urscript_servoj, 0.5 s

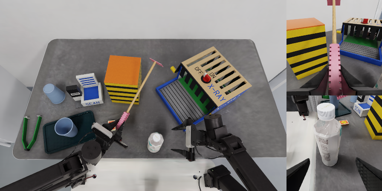R joints 19 49 32 -39 -50 -53, 151 -120 153, 8 84 -53, 100 -9 0, 84. L joints -59 37 16 8 -26 -4, 211 103 191, 82 -51 -25, -53 -85 -1, 18. Camera 2 8 893, 43 1 -90, 2 -100 0
servoj([0.3242, 0.8546, 0.5508, -0.6848, -0.8770, -0.9249]) # right
rq_move(15) # right
servoj([-1.0340, 0.6457, 0.2710, 0.1404, -0.4565, -0.0719]) # left
rq_move(204) # left

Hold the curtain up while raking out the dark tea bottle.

servoj([0.3216, 0.8348, 0.5710, -0.7264, -0.8536, -0.9001]) # right
rq_move(14) # right
rq_move(255) # left
